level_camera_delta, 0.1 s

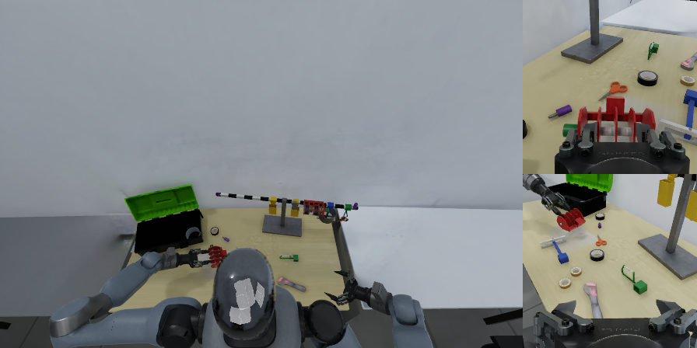R 269 1040 296, -67 57 47, 57 0 82, 103. L -307 1163 465, 81 51 29, 35 -1 -94, 50. Camera 1242, -2 74 68, 100 3 0

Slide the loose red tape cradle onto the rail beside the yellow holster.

R500500500 L503483498500501500458
